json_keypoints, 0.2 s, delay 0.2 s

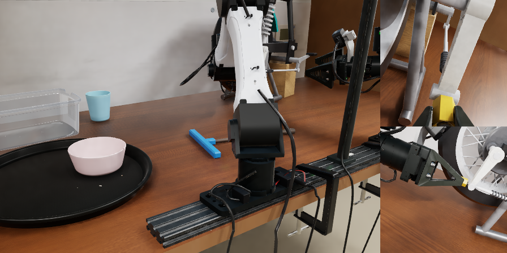R 232 -179 175, 91 40 -8, 41 -89 21, 95. L 420 -128 140, 24 -96 -14, -91 -28 32, 16. Camera -407 649 329, 80 -51 -31, -54 -84 -1
{"right": {"points": [122.1, -227.3, 184.3, 208.4, -128.4, 163.1, 255.1, -230.2, 187.4]}, "left": {"points": [390.3, -13.2, 157.0, 403.4, -133.3, 146.0, 436.1, -123.3, 134.6]}}

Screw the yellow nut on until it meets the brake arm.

{"left": {"points": [388.2, -13.7, 156.8, 407.1, -130.8, 134.2, 429.4, -126.8, 147.6]}}
